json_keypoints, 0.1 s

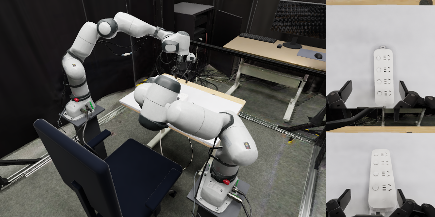R 372 6 89, 71 2 -71, 1 -100 -1, 89. L 494 12 166, 4 0 -100, 1 -100 0, 90. Camera -623 -627 910, 64 46 -61, 58 -81 0
{"right": {"points": [287.0, 4.3, 173.6, 371.4, 60.8, 89.6, 372.6, -48.1, 88.1]}, "left": {"points": [490.0, 11.5, 286.4, 494.8, -42.8, 166.3, 493.8, 66.8, 166.7]}}

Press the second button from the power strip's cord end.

{"right": {"points": [274.6, -5.7, 200.6, 356.3, 50.2, 113.5, 357.4, -59.2, 113.0]}, "left": {"points": [489.2, 12.0, 295.2, 489.7, -42.7, 175.2, 489.6, 66.9, 175.3]}}
